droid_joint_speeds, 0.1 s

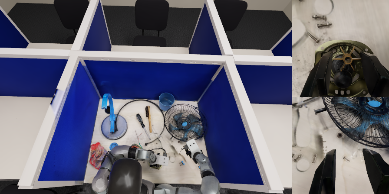R joints -25 -119 58 -12 85 -8 23, 248 -310 142, 60 21 -77, 47 -88 13, 33. L joints -79 2 -73 2 -57 70 -5, 155 -143 48, -9 -46 -88, -99 15 2, 37. Camera 56 -48 1059, 49 2 -87, 7 -100 1

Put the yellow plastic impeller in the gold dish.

[0.00, 0.00, 0.00, 0.00, 0.00, 0.00, 0.00, 0.59, 0.07, 0.00, -0.12, 0.07, 0.10, -0.14, -0.04, 1.00]
